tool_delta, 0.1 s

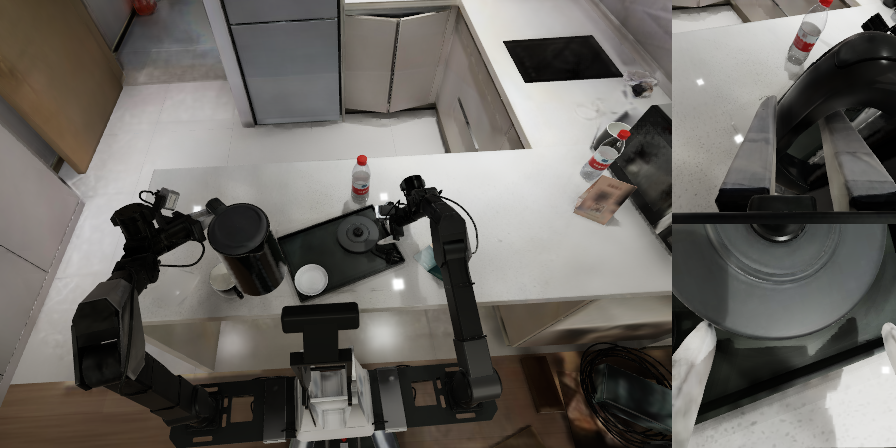R 120 995 622, -66 75 9, -8 -19 98, 99. L -315 703 489, 64 27 72, 76 -35 -55, 29. Camera 1022, -2 84 54, 100 2 0

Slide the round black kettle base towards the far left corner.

R508493512501501513501 L500500500500500500471
